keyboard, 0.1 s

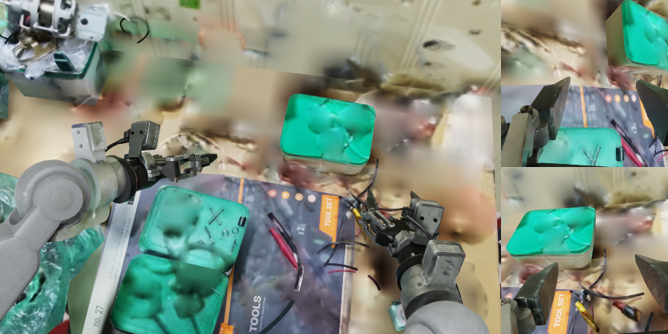R 233 850 346, -2 51 86, 100 7 -2, 71. L -88 867 422, 59 63 51, 80 -55 -24, 58. Camera 1010, 0 91 42, 100 0 0

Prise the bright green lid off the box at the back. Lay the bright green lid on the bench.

R> a3 f2 w11 k2 e1 x12 L> d9 f4 w7 k2 e1 l2 x8
